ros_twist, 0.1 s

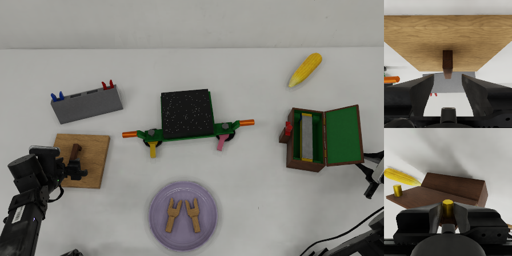R 302 -473 92, 67 55 -50, -74 56 -37, 17. L 308 370 64, 73 -4 -68, 5 100 0, 46. Camera -18 -20 885, 47 2 -88, 1 -100 -2

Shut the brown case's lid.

right_twist: {linear: {x: 0.000, y: 0.000, z: 0.000}, angular: {x: 0.00, y: 0.00, z: 0.00}}
right_gripper: {position: 0.012}
left_twist: {linear: {x: 0.000, y: 0.000, z: 0.000}, angular: {x: 0.00, y: 0.00, z: 0.00}}
left_gripper: {position: 0.046}
